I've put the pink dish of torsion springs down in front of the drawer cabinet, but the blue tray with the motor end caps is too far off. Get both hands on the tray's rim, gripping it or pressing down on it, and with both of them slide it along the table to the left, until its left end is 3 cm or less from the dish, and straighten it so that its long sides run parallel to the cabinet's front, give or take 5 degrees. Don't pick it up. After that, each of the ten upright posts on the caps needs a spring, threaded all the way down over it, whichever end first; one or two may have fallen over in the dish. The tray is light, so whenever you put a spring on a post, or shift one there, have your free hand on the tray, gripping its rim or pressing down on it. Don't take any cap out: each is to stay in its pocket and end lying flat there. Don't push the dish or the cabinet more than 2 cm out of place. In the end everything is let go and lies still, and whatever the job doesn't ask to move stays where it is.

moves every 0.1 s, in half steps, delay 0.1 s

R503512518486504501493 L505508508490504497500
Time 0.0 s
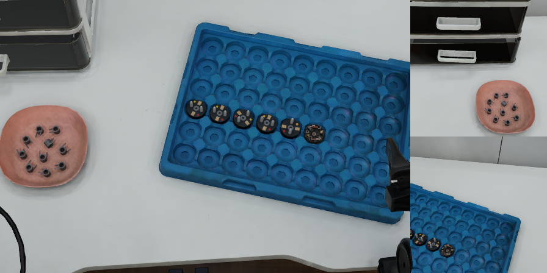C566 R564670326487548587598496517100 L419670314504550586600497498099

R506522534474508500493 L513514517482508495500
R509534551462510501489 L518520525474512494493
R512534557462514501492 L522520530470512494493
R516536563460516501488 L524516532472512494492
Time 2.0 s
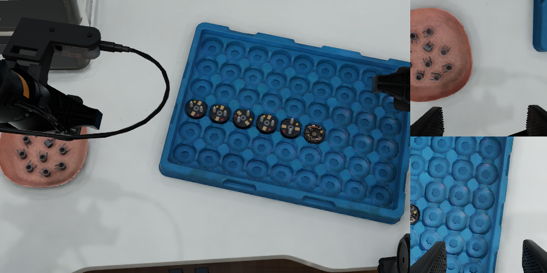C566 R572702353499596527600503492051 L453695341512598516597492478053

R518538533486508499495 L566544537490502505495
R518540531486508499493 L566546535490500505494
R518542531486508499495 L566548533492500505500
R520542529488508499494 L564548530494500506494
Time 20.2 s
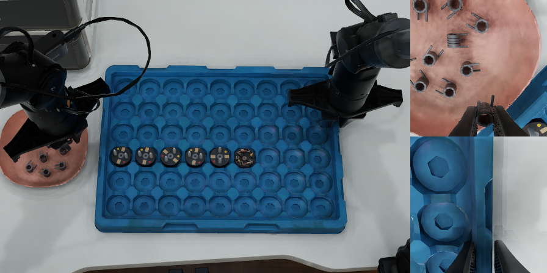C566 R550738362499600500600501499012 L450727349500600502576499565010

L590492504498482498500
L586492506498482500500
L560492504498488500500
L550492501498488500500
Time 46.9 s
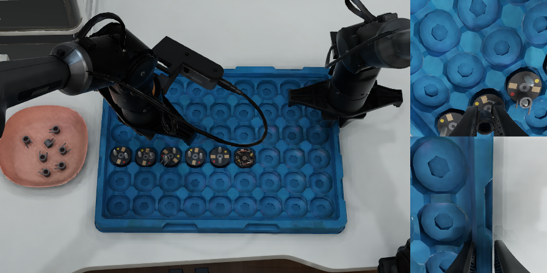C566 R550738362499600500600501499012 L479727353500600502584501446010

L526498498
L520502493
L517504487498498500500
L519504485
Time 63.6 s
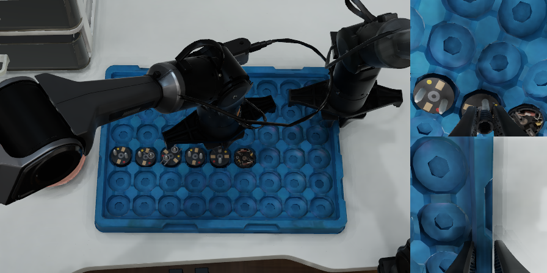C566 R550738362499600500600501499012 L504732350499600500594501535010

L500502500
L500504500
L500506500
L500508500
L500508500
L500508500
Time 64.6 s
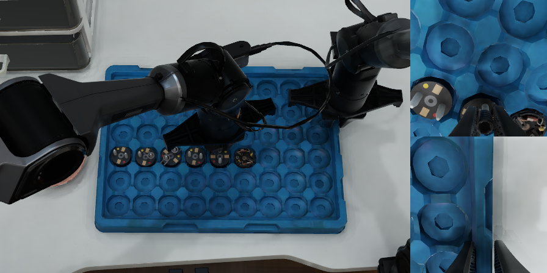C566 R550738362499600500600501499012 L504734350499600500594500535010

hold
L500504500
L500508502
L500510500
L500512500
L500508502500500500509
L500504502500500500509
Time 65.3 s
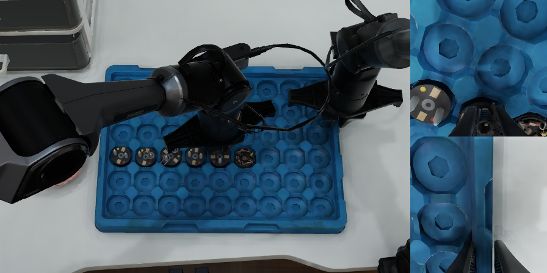C566 R550738362499600500600501499012 L504736350499600500594501535011

L500500502500500500506
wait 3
L498482502
L496464502
L468456502500514500500
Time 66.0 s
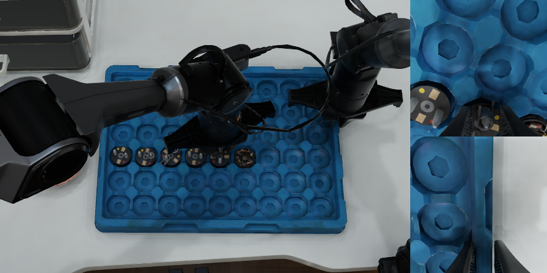C566 R550738362499600500600501499012 L504736350499600500594501535018

L444450502502528500500
L420462501502542500500
L412478502502546502500
L412488504502548500500
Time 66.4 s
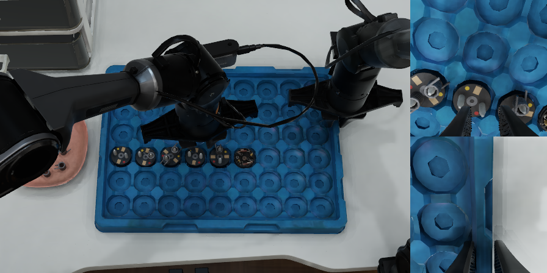C566 R550738362499600500600501499012 L497731349499600500597501525018

L415492506502548498500
L415492506502550498500
L415492506502550498500
L418492504504548498500
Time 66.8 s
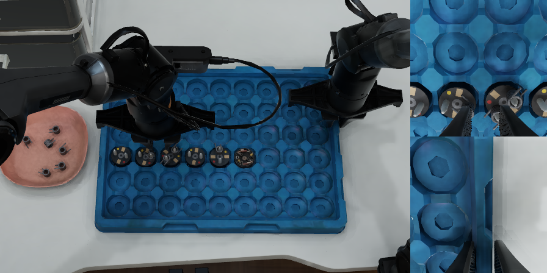C566 R550738362499600500600501499012 L480730350497600499600503496018

L418492504504548498500
L418492504502548496500
L415492506502550498500
L416494504502548498500
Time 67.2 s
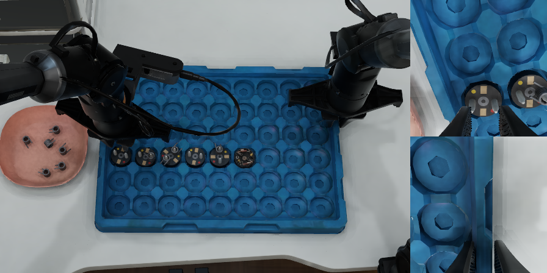C566 R550738362499600500600501499012 L465730350498600499595502470018

L422494503504546498500
L446494502504534498500
L456496503502528498500
L462498505502522498500
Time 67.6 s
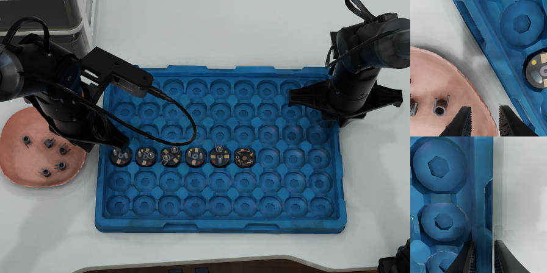C566 R550738362499600500600501499012 L453730350498600499586501450018

L462500503502520498500
L468500504502518498500
L482498503502512496500
L490502503502506496500
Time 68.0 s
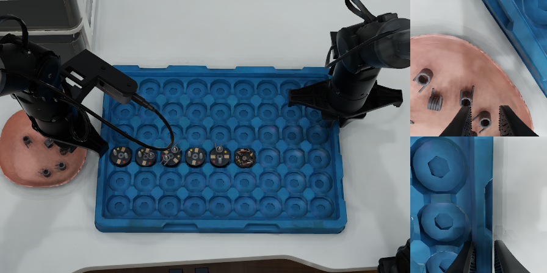C566 R550738362499600500600501499012 L447731350498600499581501441018

L492504503
L492508503
L490510501
L490512501
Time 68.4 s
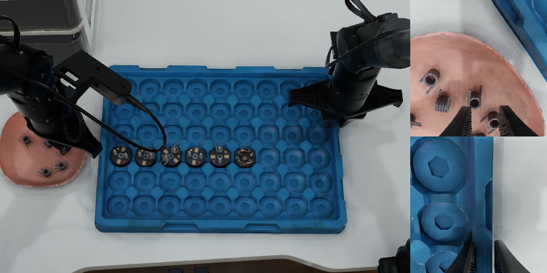C566 R550738362499600500600501499012 L446732351499600500580501440018

L490514499
L494512498
L496508498
L498504498
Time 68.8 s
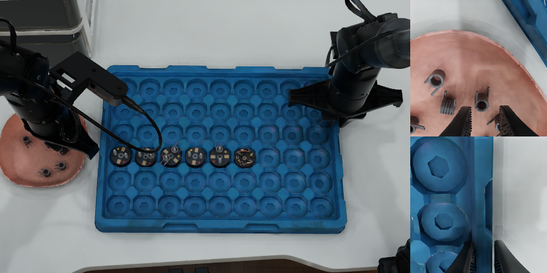C566 R550738362499600500600501499012 L445733351500600500580501440018

L498504498
L500502496
L500502496
hold
hold
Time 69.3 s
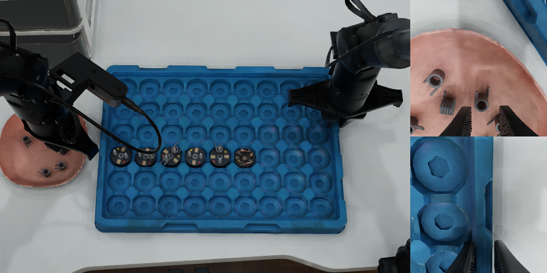C566 R550738362499600500600501499012 L445734351500600500580500440018

hold
hold
L498506502
L498512502
L498518502
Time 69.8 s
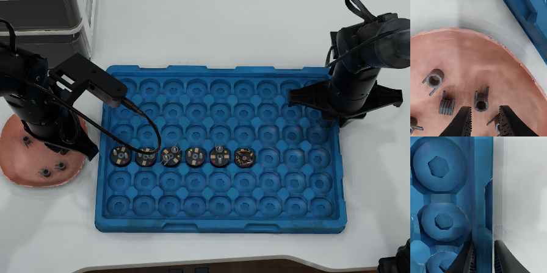C566 R550738362499600500600501499012 L445734350500600500580500440018

L500520502
L500516502
L500514500
L500514500
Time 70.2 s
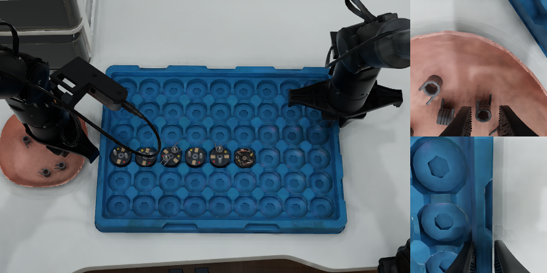C566 R550738362499600500600501499012 L444737351500600500580500440018

L500510500
L500510500
L500512500
L500510500
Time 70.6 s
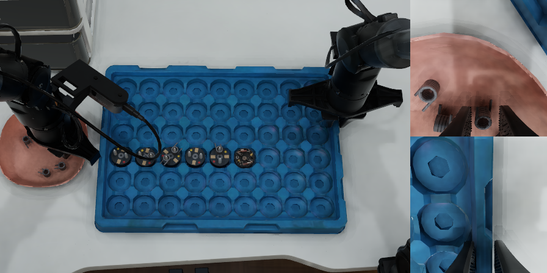C566 R550738362499600500600501499012 L444739351500600500580500440018

L498506500
L498500502
L498500502
hold
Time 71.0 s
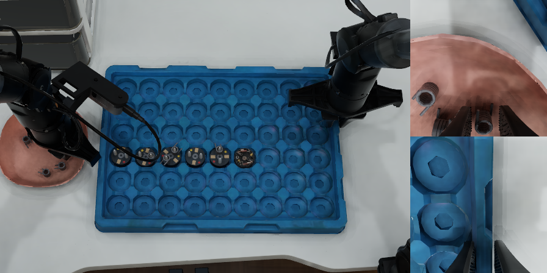C566 R550738362499600500600501499012 L444740351500600500580500440018

hold
L500500500500502502490
L500500500500502502490
L500498500500502502495
hold
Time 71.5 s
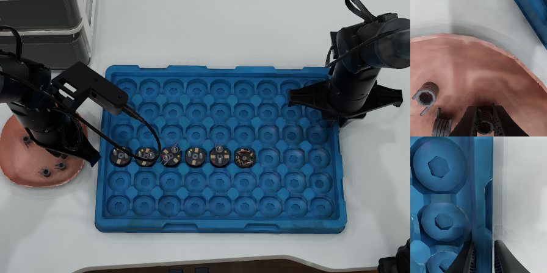C566 R550738362499600500600501499012 L444740351500600500580500440010

hold
hold
L502484500
L502470502
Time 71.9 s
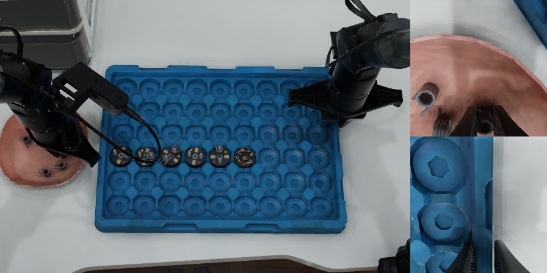C566 R550738362499600500600501499012 L444740351499600500579500439010

L514450503502504498500
L526434504502508498500
L546434503502516498500
L560440500502522498500
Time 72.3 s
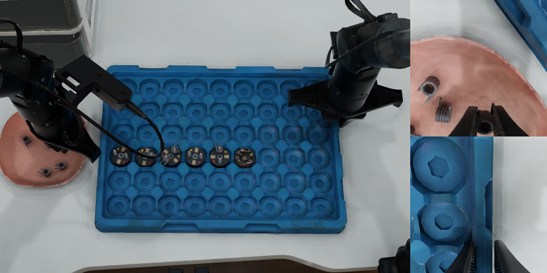C566 R550738362499600500600501499012 L446734351499600500577501436010

L574458499502528498500
L582472500500532498500
L586482500500534498500
L586492496498534498500
